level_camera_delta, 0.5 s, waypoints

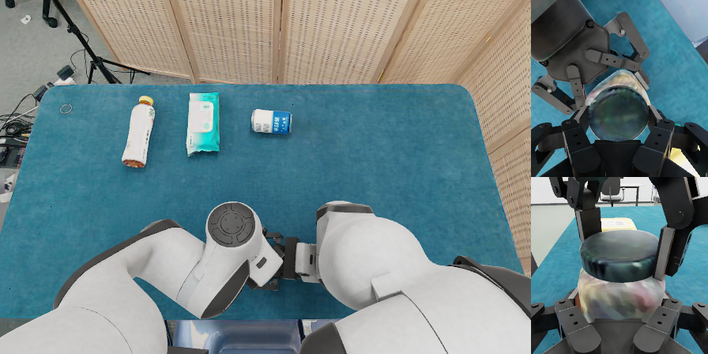R -51 843 101, -93 36 9, 10 0 100, 72. L -51 783 105, -1 100 0, -67 -1 -74, 63. Camera 876, 0 93 36, 100 0 0

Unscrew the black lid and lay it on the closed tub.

R501503497500499498460 L500495500500445499460
